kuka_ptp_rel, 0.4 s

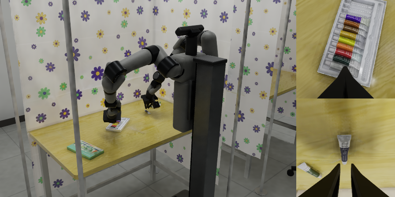R joints -81 17 -116 -79 -31 2 -32, 447 -78 42, 35 -4 -94, 14 99 0, 15. L joints -34 83 -71 -115 50 5 -4, 354 254 59, 50 -39 -77, -62 -79 0, 0. Camera -1088 1146 823, 73 -59 -34, -63 -78 0

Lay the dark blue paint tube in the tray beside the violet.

R: PTP_REL {A1 0.17, A2 -0.07, A3 0.04, A4 0.18, A5 -0.07, A6 -0.04, A7 0.06}
R: GRIP(16.3)
L: PTP_REL {A1 0.13, A2 0.08, A3 0.01, A4 0.02, A5 -0.10, A6 -0.42, A7 -0.04}
